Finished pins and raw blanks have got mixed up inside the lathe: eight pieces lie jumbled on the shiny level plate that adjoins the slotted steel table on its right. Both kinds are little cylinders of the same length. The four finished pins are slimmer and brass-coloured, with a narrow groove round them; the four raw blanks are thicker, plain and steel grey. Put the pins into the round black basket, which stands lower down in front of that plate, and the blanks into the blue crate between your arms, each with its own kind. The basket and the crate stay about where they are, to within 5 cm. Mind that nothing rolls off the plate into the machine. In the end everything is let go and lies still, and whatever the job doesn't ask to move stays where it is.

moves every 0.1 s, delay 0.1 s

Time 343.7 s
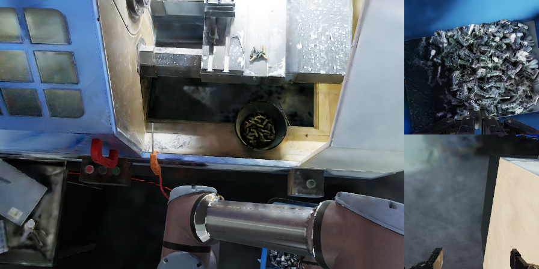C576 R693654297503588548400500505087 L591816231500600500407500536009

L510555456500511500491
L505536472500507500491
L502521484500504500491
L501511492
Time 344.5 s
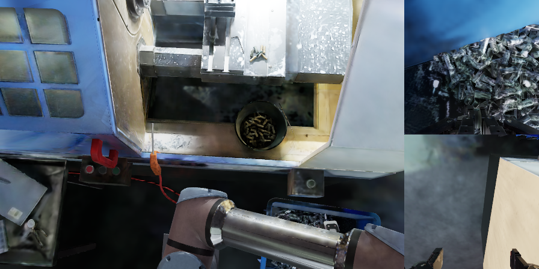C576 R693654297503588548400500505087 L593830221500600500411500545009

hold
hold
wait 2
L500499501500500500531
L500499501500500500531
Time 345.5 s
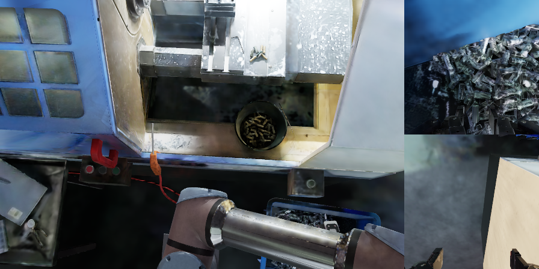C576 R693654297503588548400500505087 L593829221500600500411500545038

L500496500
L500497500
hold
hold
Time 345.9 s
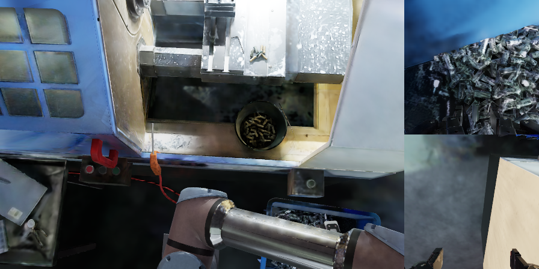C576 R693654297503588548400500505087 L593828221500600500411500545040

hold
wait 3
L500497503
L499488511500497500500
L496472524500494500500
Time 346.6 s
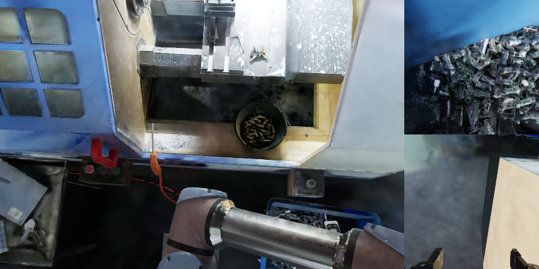C576 R693654297503588548400500505087 L593828221500600500411500545040

L491454540500491500500
L482436555500487500500
L471421569500484500500
L456410580500481500500
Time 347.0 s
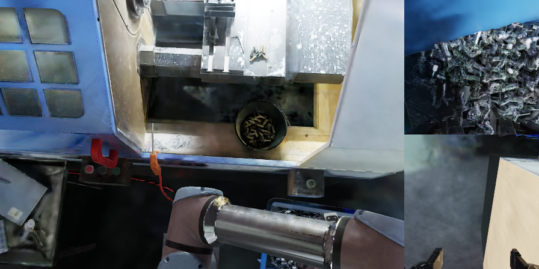C576 R693654297503588548400500505087 L591818229500600500408500539040

L462429564500484500500
L448426568500482500500
L434425569500481500500
L416420572500478500500
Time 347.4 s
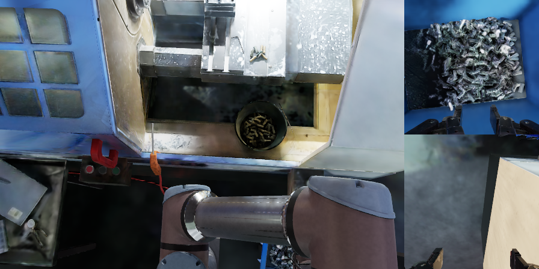C576 R693654297503588548400500505087 L580797248500600500403500523040

L429437556500483500500
L417439552500482500500
L408444545500481500500
L396447541500479500500
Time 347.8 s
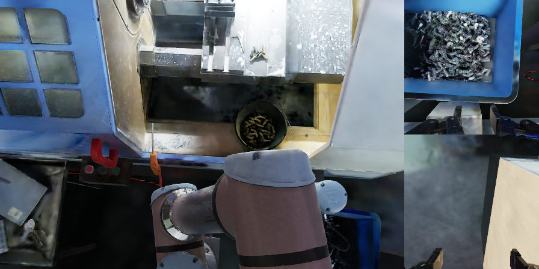C576 R693654297503588548400500505087 L563782261500600500400500509040

L390452534500479500500
L393461525500480500500
L403471516500482500500
L419480508500485500500
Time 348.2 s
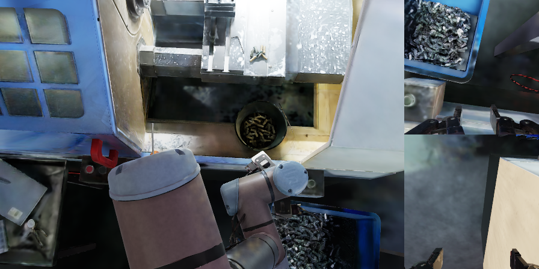C576 R693654297503588548400500505087 L535768271500600500401500490040

L440487504500489500500
L462493501500493500500
L478496500500496500500
L489498500
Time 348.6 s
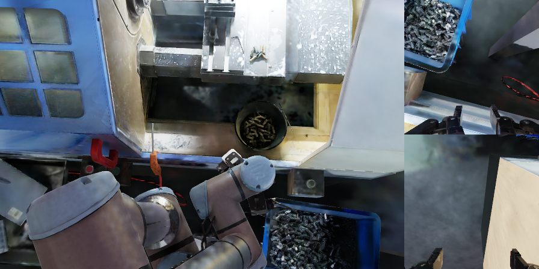C576 R693654297503588548400500505087 L522765272500600500402500481040

L495499500
L497500500
hold
hold
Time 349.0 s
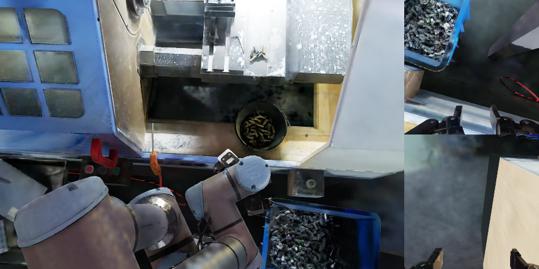C576 R693654297503588548400500505087 L520765272500600500402500480040

hold
L503499502
L511496509499498500500
L522492521499495500500
L534486536498492499500
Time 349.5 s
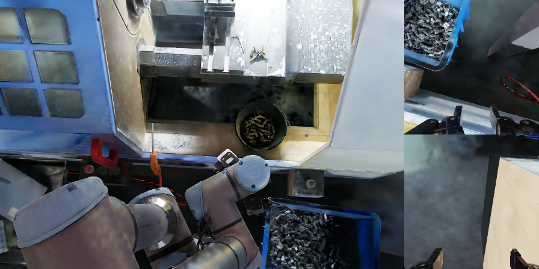C576 R693654297503588548400500505087 L521765273500600500402500480040

L545482552497489498500
L553477570497486497500
L557475587497484497500
L557473604497482496500
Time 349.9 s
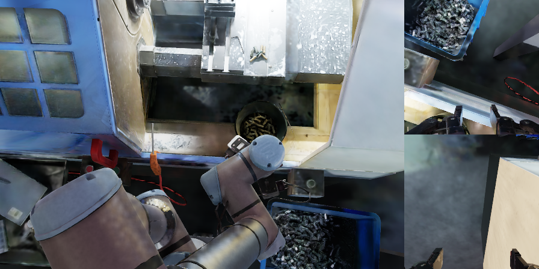C576 R693654297503588548400500505087 L530761283502600498404501472040

L552473619497480496500
L537480596497485497500
L529481604497484497500
L520483611497483496500
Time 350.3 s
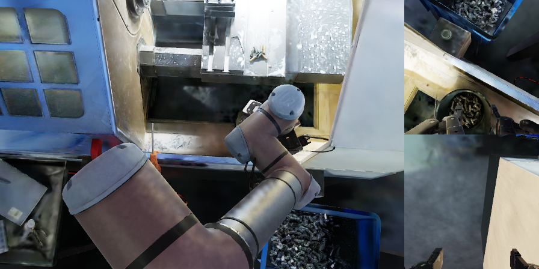C576 R693654297503588548400500505087 L543755308505600496409503458040

L513483623497482496500
L507487599498486497500
L499488602498485496500
L491490600499486496500
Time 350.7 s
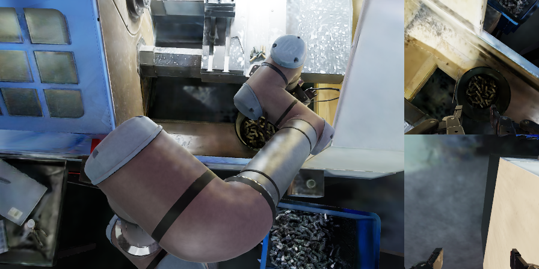C576 R693654297503588548400500505087 L546750337509599495417505445040

L485491601499486496500
L480493596499486497500
L479494582499488497500
L483496561499491498500
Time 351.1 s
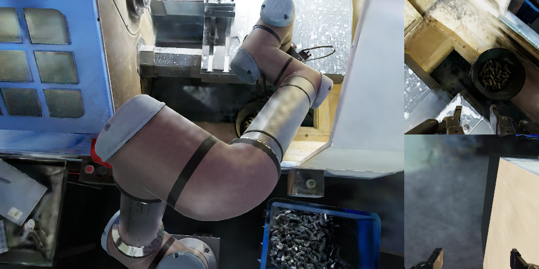C576 R693654297503588548400500505087 L543748361512599496424507435040

L488498540499494499500
L493499523499497499500
L497500512
L499501506
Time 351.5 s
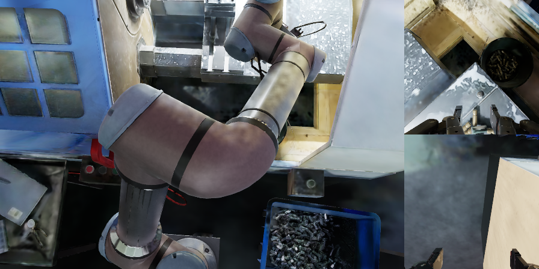C576 R693654297503588548400500505087 L540747369514599496427507432040

L500501503
hold
hold
hold
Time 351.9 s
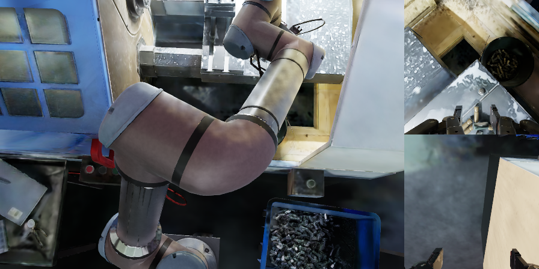C576 R693654297503588548400500505087 L539747371514599495427507431040

hold
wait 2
L500502499501500503475
L500505499501500506475
L500507499501500509475
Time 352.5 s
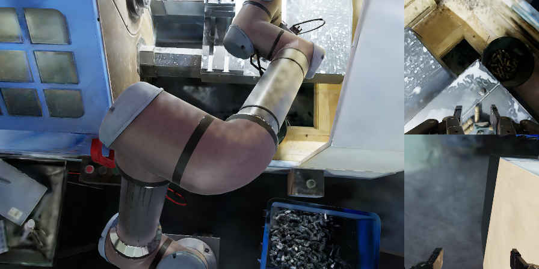C576 R693654297503588548400500505087 L540748371513599495427507432040

L499509499501499511490
L500510500501499509489
L500511500501499506500
L500512500500500504500
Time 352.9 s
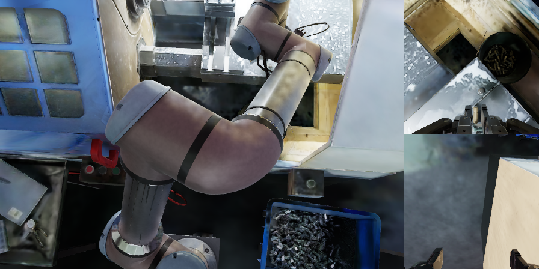C576 R693654297503588548400500505087 L539750371506600496427502431015

L500512499
L500512500
L501511500
L501509500
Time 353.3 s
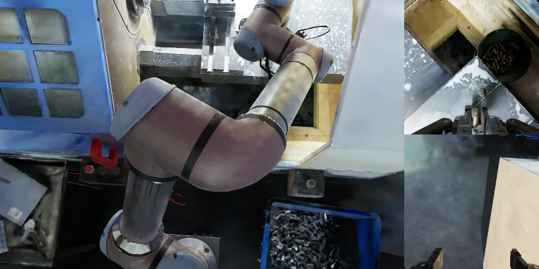C576 R693654297503588548400500505087 L539753371503600496427500431015

L500507499
L500506499
L500504499
L500503499
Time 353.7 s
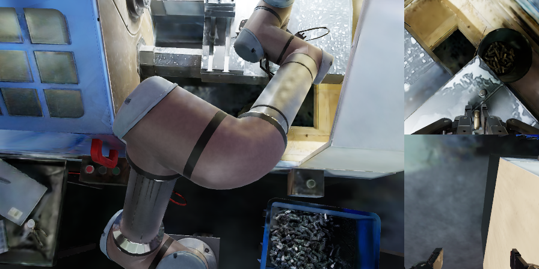C576 R693654297503588548400500505087 L540754371503600496427500431015

L500502499
L500502499500500500485
L500502499500500500485
L500502499500500500485
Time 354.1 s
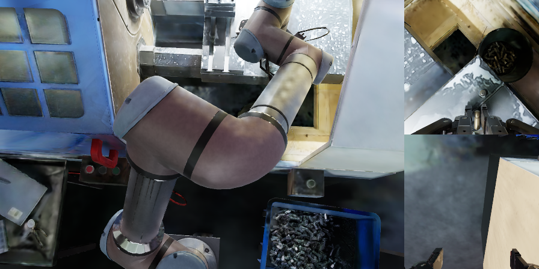C576 R693654297503588548400500505087 L540754371504600496427500431015

L499502498
L499501498500500500493
L499501498500500500493
L499501498500500500493
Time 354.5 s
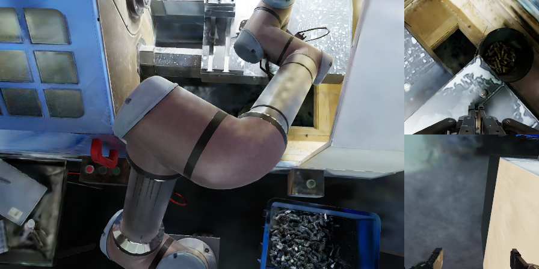C576 R693654297503588548400500505087 L540754371504600497427500431007

L499501498
L499501498
L499501498
L499501498
L499501498
L499501498
L499501498
L499501498
L499497499
L499493499
L498489499
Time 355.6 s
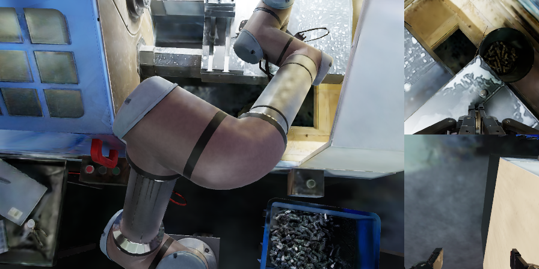C576 R693654297503588548400500505087 L540754371504600497427501431007

L499485500
L500480501500500497493
L500477501500500494493
L500481501500500494493
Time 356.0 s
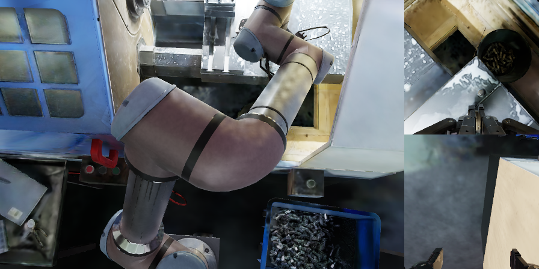C576 R693654297503588548400500505087 L539752370504600496427500431007

L500485501500500495493
L500490501500500497493
L500494501
L500496501
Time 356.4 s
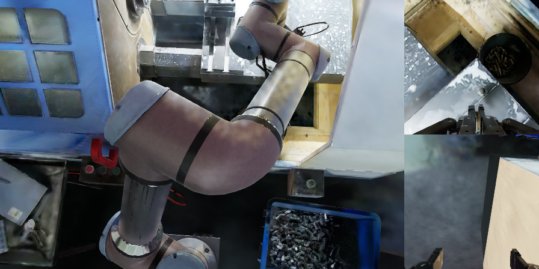C576 R693654297503588548400500505087 L540749370508600496427503431007

L500496501
L500497501
L500497501
hold
